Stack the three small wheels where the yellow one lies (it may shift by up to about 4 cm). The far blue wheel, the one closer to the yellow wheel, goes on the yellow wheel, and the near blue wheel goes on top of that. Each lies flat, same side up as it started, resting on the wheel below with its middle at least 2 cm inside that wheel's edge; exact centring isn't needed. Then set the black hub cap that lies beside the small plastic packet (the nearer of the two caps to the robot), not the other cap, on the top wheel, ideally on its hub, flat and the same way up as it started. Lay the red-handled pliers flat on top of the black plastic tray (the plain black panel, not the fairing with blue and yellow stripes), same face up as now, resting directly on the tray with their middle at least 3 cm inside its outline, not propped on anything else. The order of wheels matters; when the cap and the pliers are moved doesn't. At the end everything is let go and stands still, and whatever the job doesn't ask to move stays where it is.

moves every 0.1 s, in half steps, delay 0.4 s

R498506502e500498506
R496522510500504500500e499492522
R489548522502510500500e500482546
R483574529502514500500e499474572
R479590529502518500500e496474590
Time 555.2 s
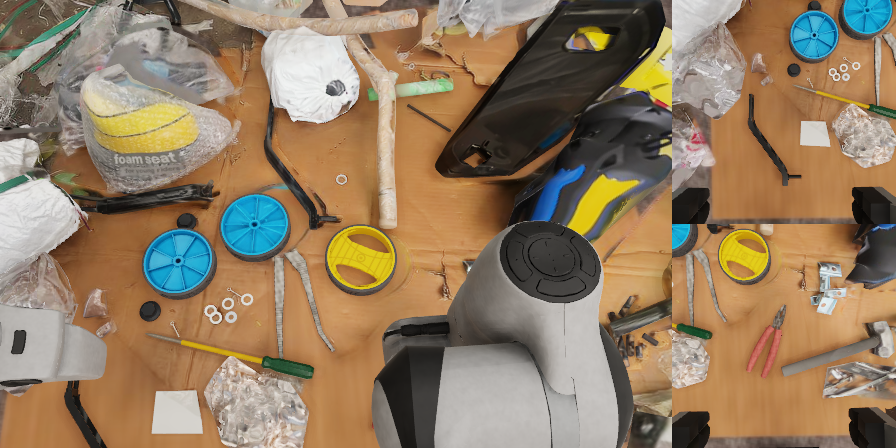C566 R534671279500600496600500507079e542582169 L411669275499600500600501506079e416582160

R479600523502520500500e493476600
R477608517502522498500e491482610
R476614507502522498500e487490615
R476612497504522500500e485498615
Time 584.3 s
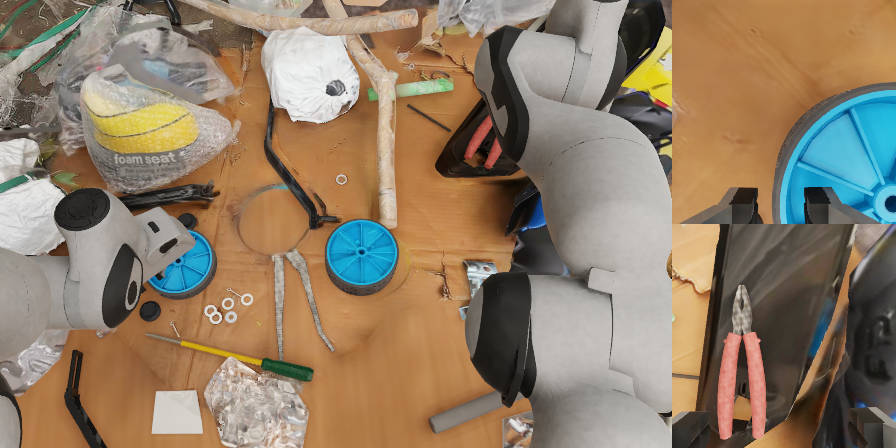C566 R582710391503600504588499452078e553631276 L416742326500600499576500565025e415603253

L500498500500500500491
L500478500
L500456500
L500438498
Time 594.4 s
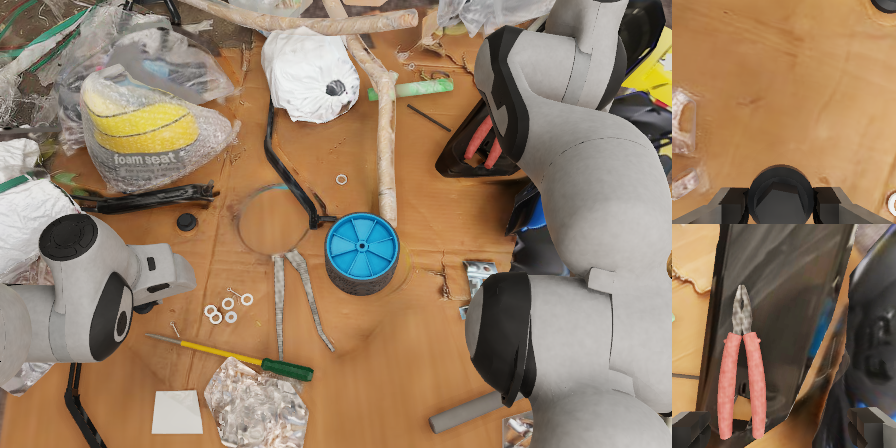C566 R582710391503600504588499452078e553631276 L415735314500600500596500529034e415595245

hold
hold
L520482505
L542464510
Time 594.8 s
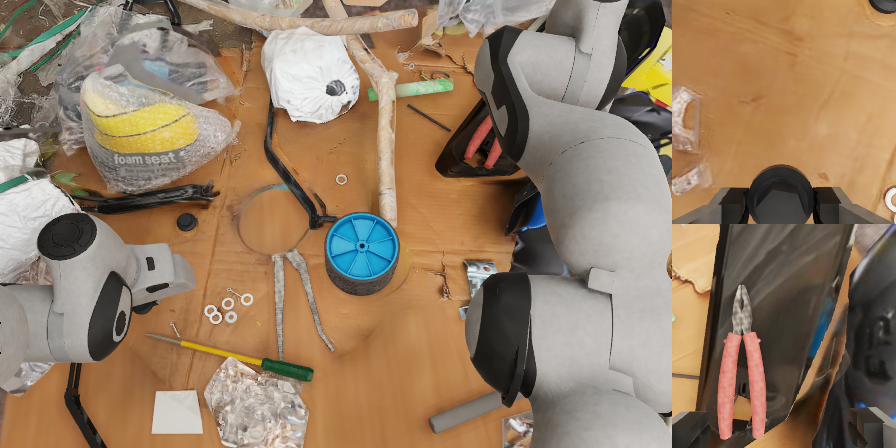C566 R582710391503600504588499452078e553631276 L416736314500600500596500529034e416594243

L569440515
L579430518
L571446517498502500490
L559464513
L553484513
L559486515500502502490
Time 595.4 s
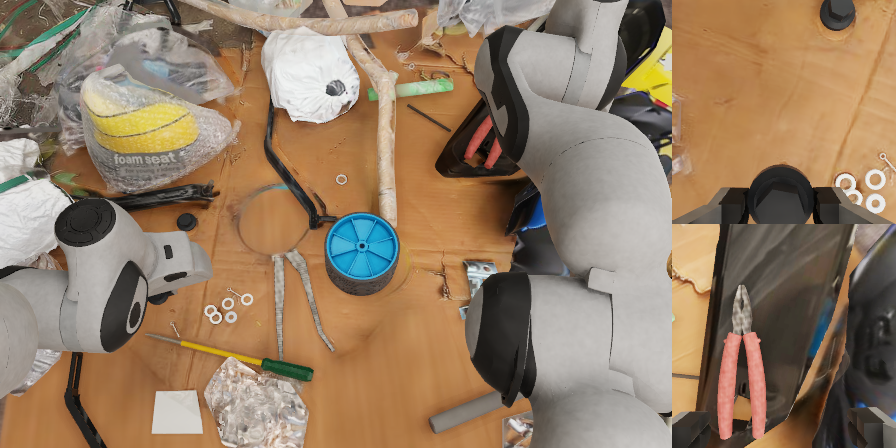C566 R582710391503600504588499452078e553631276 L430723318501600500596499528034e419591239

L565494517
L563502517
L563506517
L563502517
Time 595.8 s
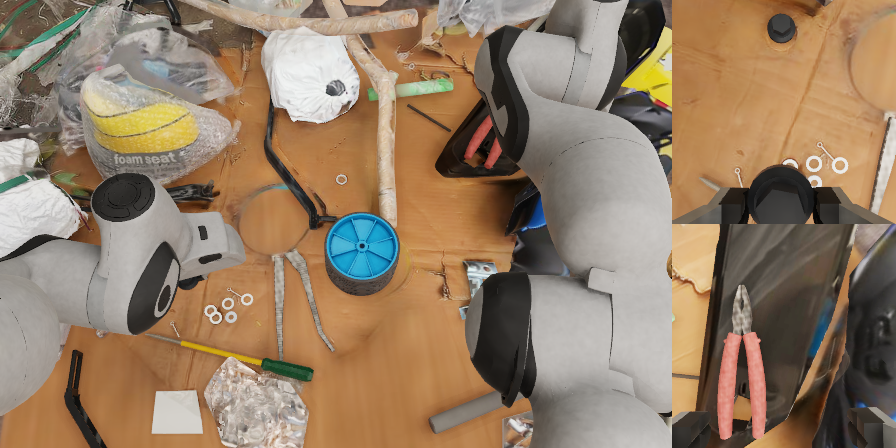C566 R582710391503600504588499452078e553631276 L441719320500600500596500527034e423589237

L565500517500502500490
L563502517
L563504517
L563502519498502502490
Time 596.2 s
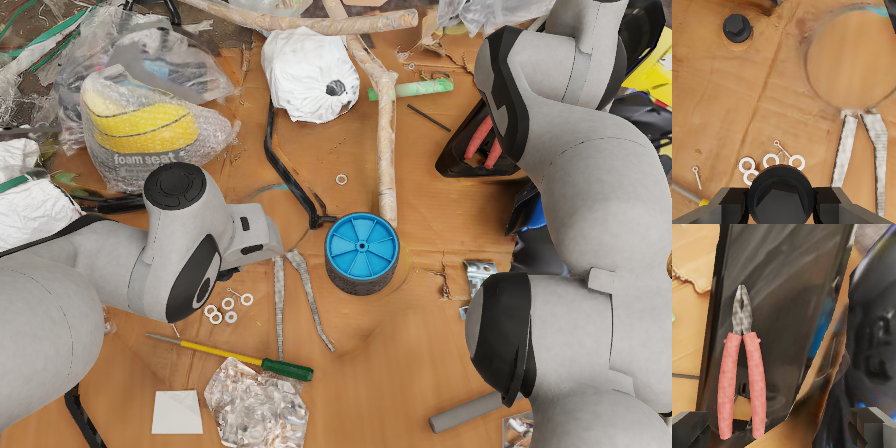C566 R582710391503600504588499452078e553631276 L457719324500600500596500526034e428592240

L563500519
L563502519
L563504517
L565504517500502500490
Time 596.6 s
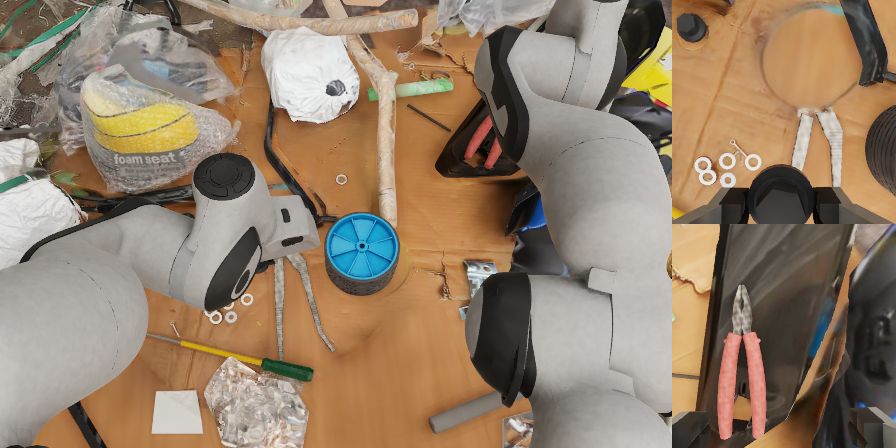C566 R582710391503600504588499452078e553631276 L468719327500600500597500525034e432595242

L565502517
L563500517
L563502517
L565504519
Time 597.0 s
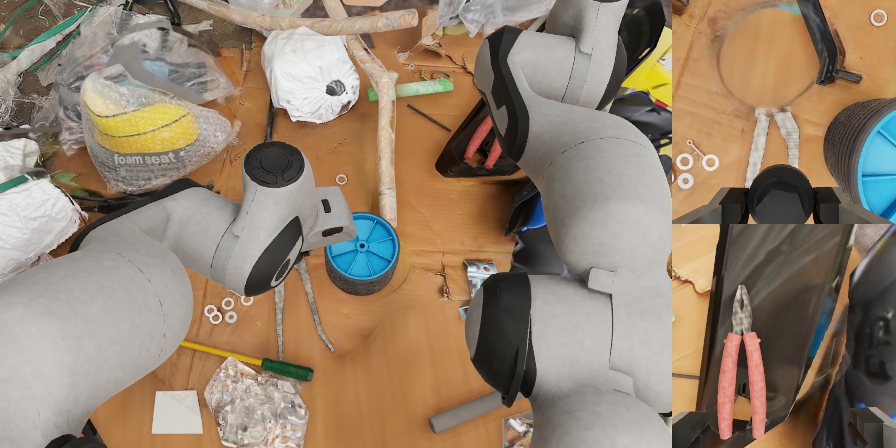C566 R582710391503600505588499452078e553631276 L482719331500600500597500524034e437600245

L565510517
L563514517
L549522514
L537528512
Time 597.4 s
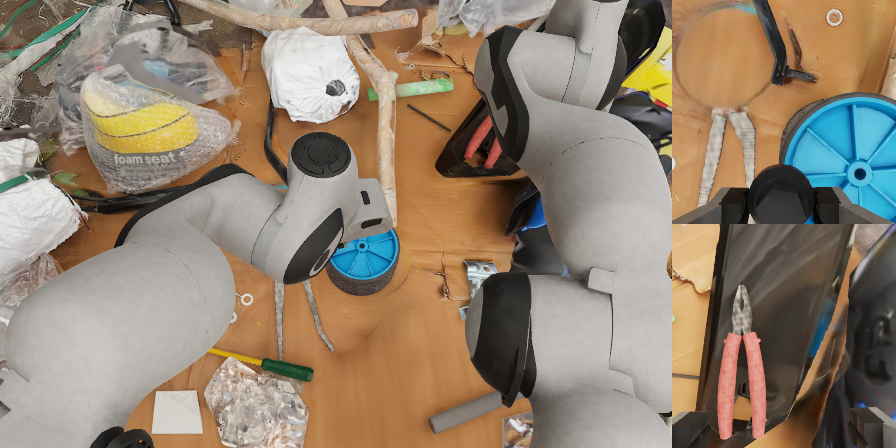C566 R582710391503600505588499452078e553631276 L496719334500600500597499524034e443605248

L516530507
L504526502
L498512500500502500517
L500504500500502500517
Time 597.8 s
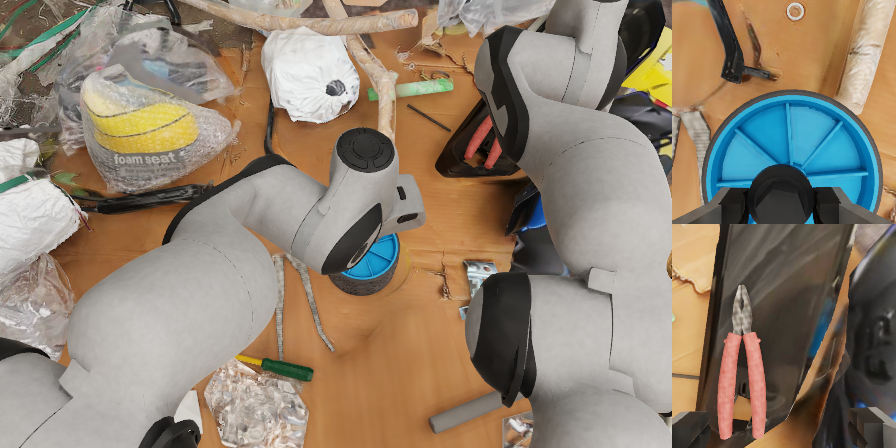C566 R582710391503600505588499452078e553631276 L507724337500600500597500524034e448612251

L500500500500500500517
hold
hold
hold
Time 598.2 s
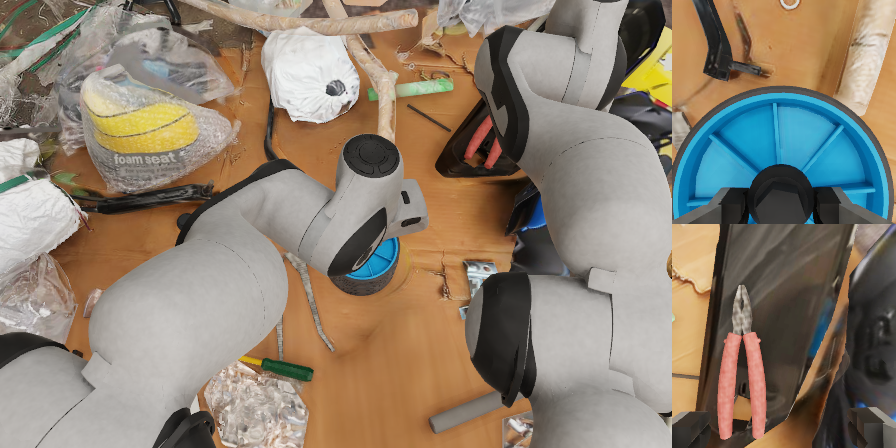C566 R582710391503600505588499452078e553631276 L507727337500600500597500524050e449615253

hold
hold
L500482500
L500464500
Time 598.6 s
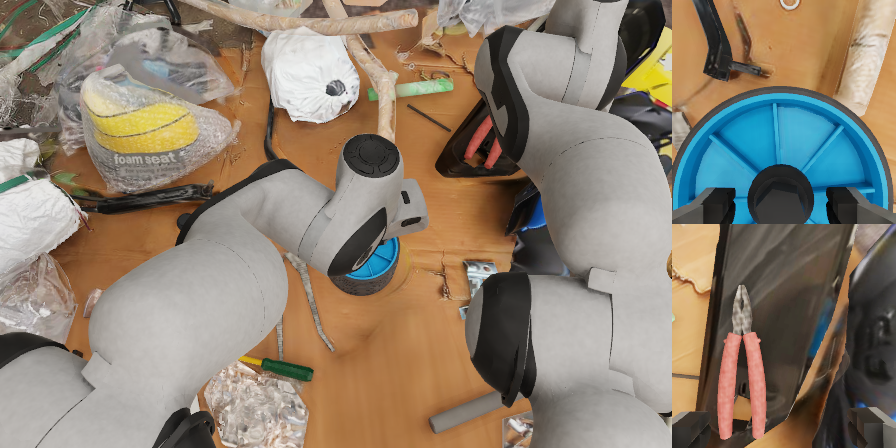C566 R582710391503600505588499452078e553631276 L507727337500600500597500524050e449614252

L500438498498500500508
L500426496498500500508
L500434496500500500526
L498448498500500500522
L498478498498500500511
L500496498
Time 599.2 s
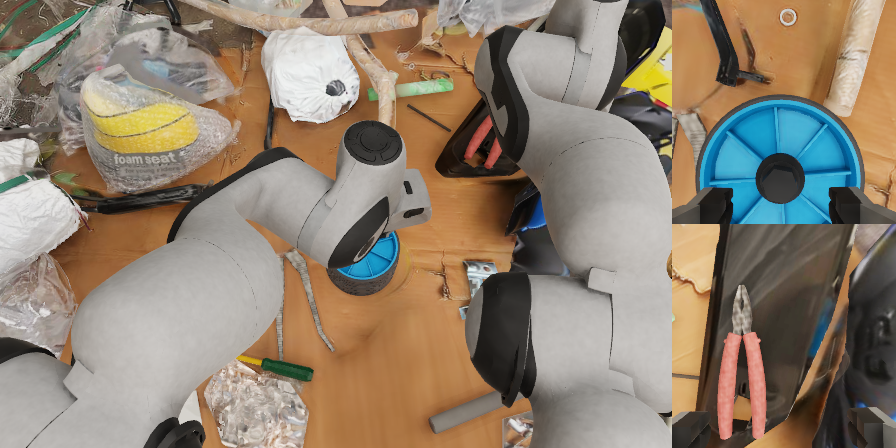C566 R582710391503600505588499452078e553631276 L507716337500600500597500524057e448610250

L500504498
hold
hold
hold
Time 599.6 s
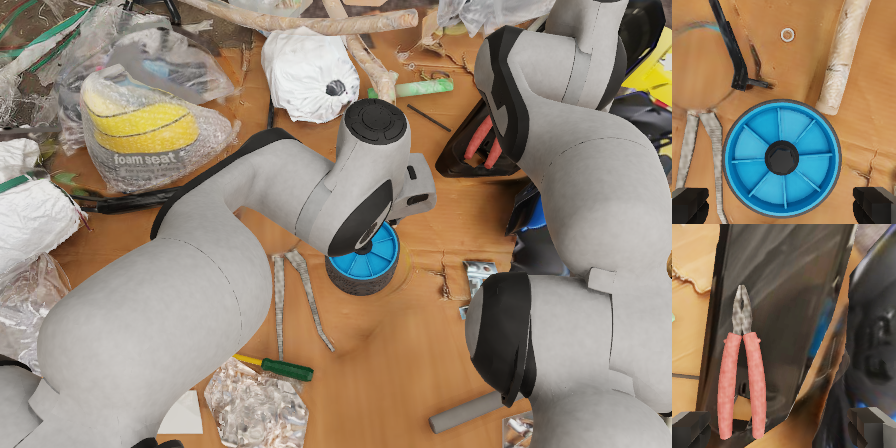C566 R582710391503600505588499452078e553631276 L507709337500600500597500524078e446606248

hold
hold
hold
hold
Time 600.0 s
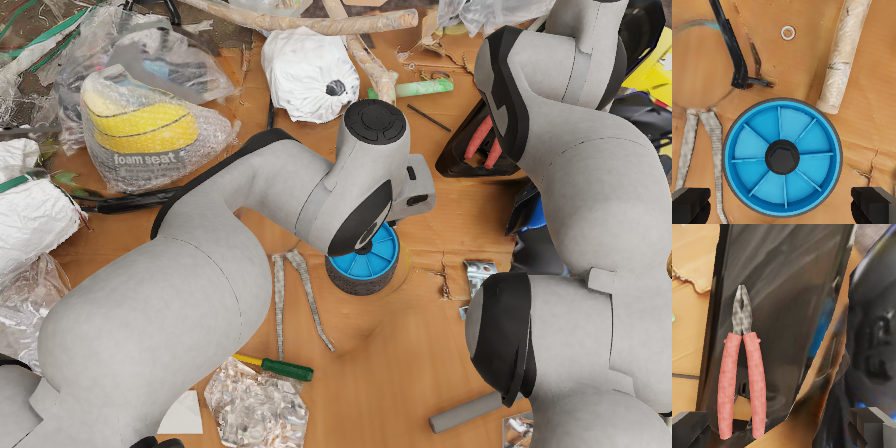C566 R582710391503600505588499452078e553631276 L507709337500600500597500524078e446606248

hold
hold
hold
hold
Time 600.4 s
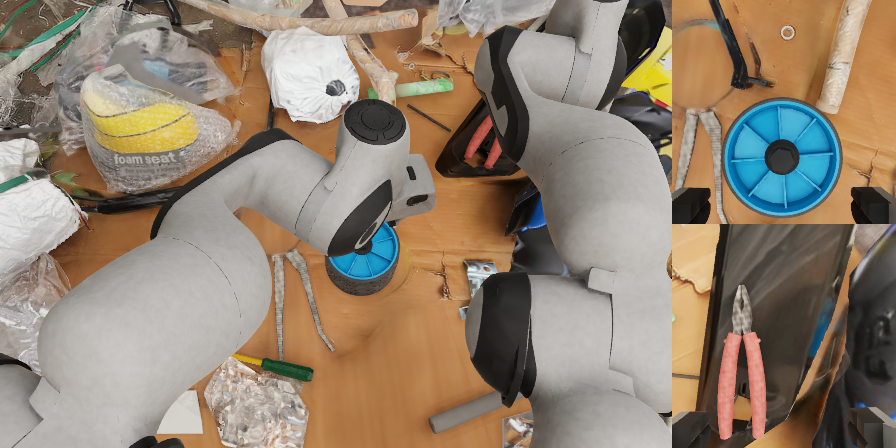C566 R582710391503600505588499452078e553631276 L507709337500600499597500524078e446606248

hold
hold
hold
hold
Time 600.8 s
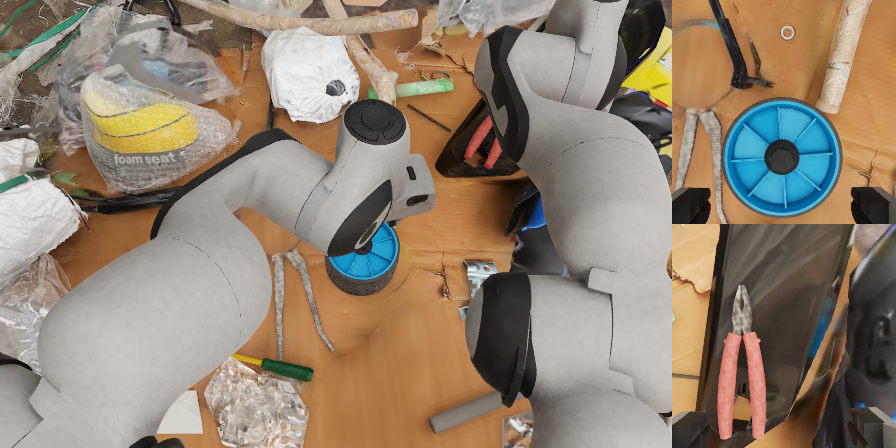C566 R582710391503600505588499452078e553631276 L507709337500600499597500524078e446606248

done
